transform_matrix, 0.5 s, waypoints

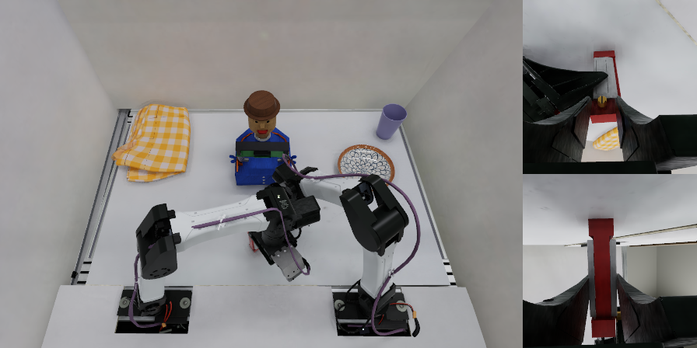R 182 8 69, -43 57 -70, -80 -60 1, 32. L 153 -4 126, -3 5 -100, -59 80 6, 33. Camera -139 -17 935, 53 2 -85, 1 -100 -2
right matrix: 0.414 -0.804 -0.428 0.182 -0.567 -0.595 0.569 0.008 -0.712 0.007 -0.702 0.069; gripper: 0.032
left matrix: -0.805 -0.592 -0.027 0.153 -0.593 0.804 0.049 -0.004 -0.007 0.055 -0.998 0.126; gripper: 0.033

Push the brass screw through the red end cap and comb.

right gripper: 0.021
left matrix: -0.803 -0.595 -0.027 0.143 -0.596 0.802 0.049 -0.014 -0.007 0.056 -0.998 0.126; gripper: 0.034
